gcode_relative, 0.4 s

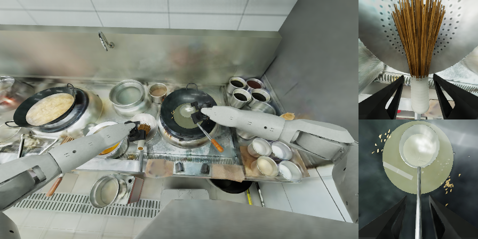R 606 -64 154, 33 13 -93, 41 -91 1, 48. L 495 350 56, 10 0 -99, 14 -99 1, 65. Base. Camera 160 61 846, 54 0 -84, 0 -100 0

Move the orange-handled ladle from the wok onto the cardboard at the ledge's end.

T1 G91 G1 X8.8 Y-0.4 Z-27.3 A0.4 B0.4 C-0.4 S47.3
T2 G91 G1 X-11.3 Y-4.0 Z47.9 A0.5 B-3.8 C-1.4 S66.0
